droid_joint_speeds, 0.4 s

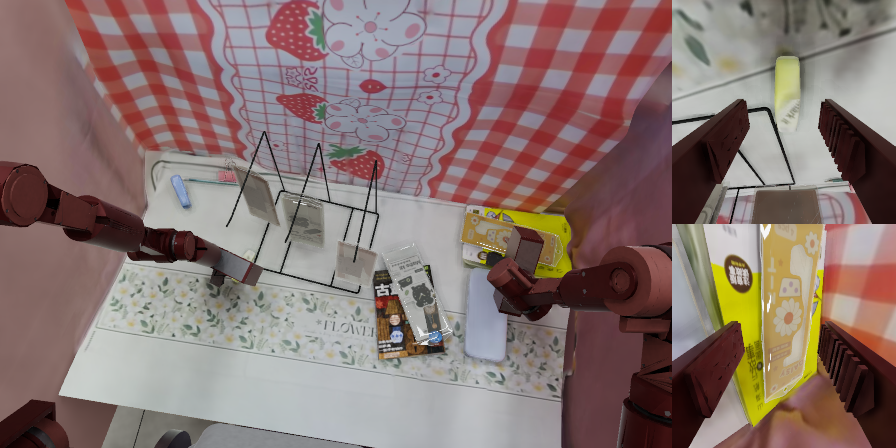R joints 37 93 -72 -106 42 33 57, 551 -362 82, 64 -6 -76, 76 -7 65, 47. L joints 142 -88 -94 -108 -7 0 24, 443 234 54, 24 -8 -97, 31 95 0, 48. Camera 85 -44 1146, 41 6 -91, 14 -99 0

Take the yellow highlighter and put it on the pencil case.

[0.00, 0.00, 0.00, 0.00, 0.00, 0.00, 0.00, 0.48, 0.03, 0.00, 0.00, 0.01, -0.01, 0.04, -0.02, 0.48]
